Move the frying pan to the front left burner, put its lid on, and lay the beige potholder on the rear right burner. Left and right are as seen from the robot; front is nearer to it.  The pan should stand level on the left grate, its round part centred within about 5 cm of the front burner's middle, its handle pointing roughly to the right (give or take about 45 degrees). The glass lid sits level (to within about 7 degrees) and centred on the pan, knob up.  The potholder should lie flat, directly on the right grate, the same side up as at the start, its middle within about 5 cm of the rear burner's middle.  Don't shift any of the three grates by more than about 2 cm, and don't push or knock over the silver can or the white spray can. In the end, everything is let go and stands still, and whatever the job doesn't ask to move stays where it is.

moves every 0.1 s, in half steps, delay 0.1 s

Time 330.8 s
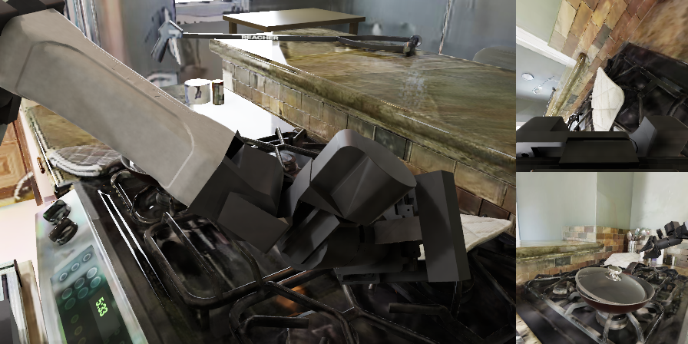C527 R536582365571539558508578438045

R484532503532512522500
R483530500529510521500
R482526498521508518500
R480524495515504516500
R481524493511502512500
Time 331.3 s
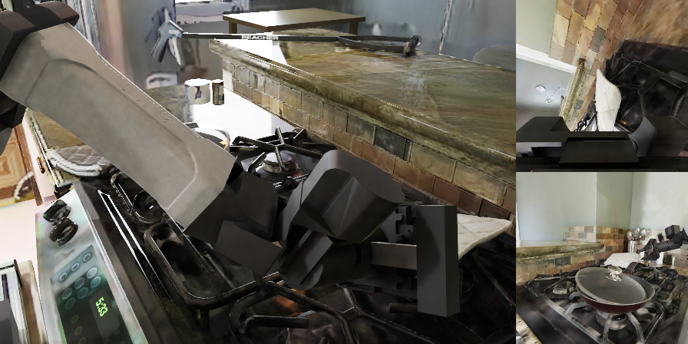C527 R536584366573535559500586449045

R483522494507502511500
R481524493507502511500
R485518495506500508500
R491510497
R496502499
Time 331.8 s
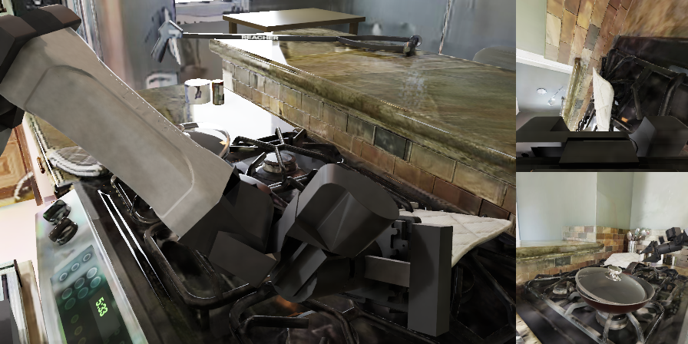C527 R535586365572536559496588452045

hold
hold
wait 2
R503504503
R509506505
R512508508
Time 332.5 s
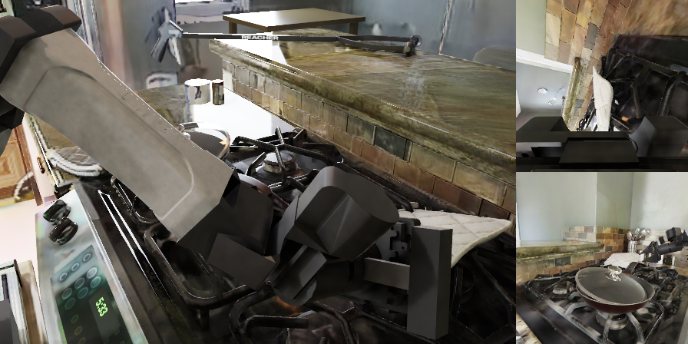C527 R534587365572536560495588453045

R517506512
R519498511
R523492512
R526488516498502493500
R530484517496502492500
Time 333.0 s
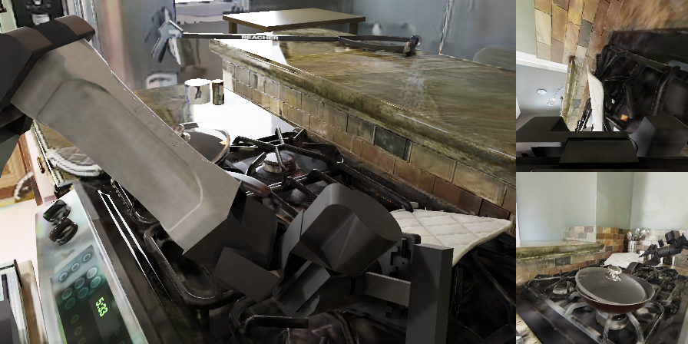C527 R534591366571537560492588454045

R532482518496502492500
R534480517496502492500
R533482516496502492500
R533486516496502492500
R500500500500500500500
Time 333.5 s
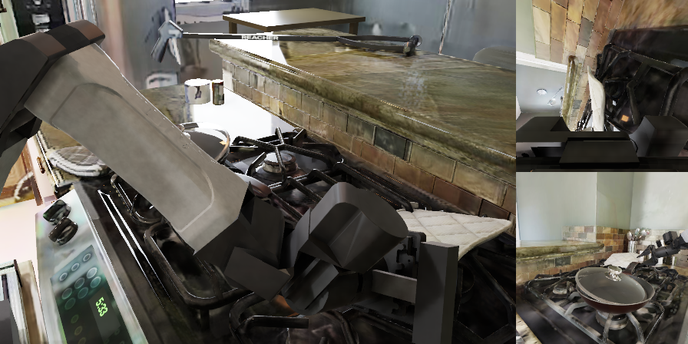C527 R537591367571537560493589454045

R500500500
hold
R498500506
R500494506499500497500
R502488507
R507484511498500495500
R514480514496500492500
R520482516496500494500
R523482519496502494500
R528482523496502492500
R531484521496502492500
R533486520496502492500
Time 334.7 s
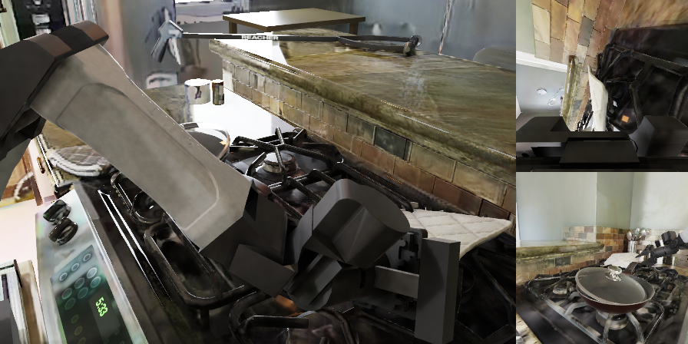C527 R538591369571537560493589454045

R534486518496502494500
R530486517496502494500
R524486515496502494500
R519486511498502495500
R518486510498502495500
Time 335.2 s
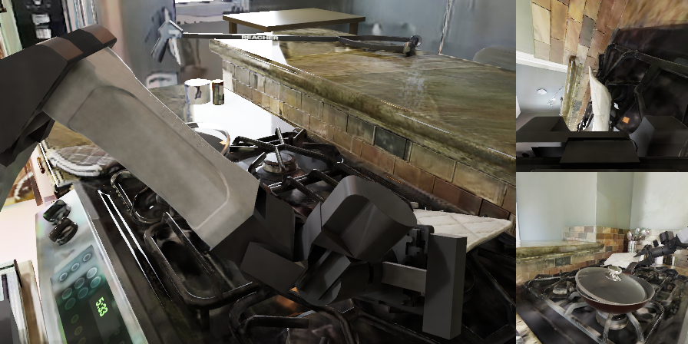C527 R540591370571536560494588454044

R518486510498502495500
R518486510498502495500
R516486508
R511486504
R507490498
R503494497
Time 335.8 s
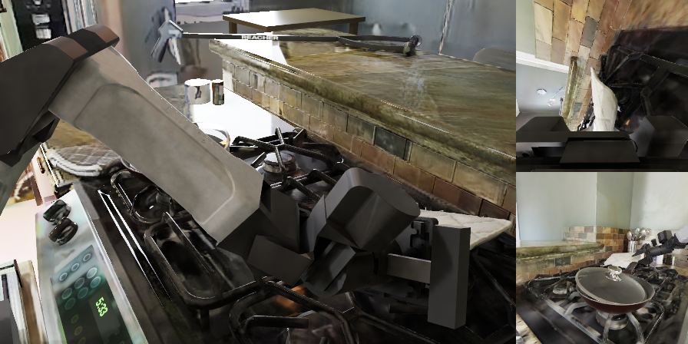C527 R542590372572536559495588453044

R501496498
R501496498
R501496498
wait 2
R500498500500498500460
R500498500500500500460
R498498499500500500471
